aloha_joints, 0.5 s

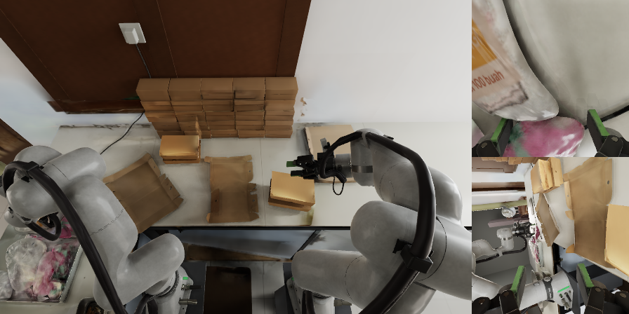R joints -3 -15 -21 -154 62 102 -47, 380 -202 259, 16 91 -38, -6 -37 -93, 67. L joints 36 37 28 -111 -27 137 6, 277 802 9, -2 -9 -100, 97 -24 0, 91. Camera -110 -6 1099, 55 2 -84, 1 -100 -2
[0.622, 0.652, 0.482, -1.942, -0.472, 2.389, 0.109, 1.00, -0.050, -0.260, -0.371, -2.688, 1.085, 1.788, -0.822, 0.74]

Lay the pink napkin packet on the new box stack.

[0.620, 0.610, 0.458, -2.001, -0.393, 2.428, 0.312, 1.00, -0.050, -0.260, -0.371, -2.688, 1.085, 1.788, -0.822, 0.73]
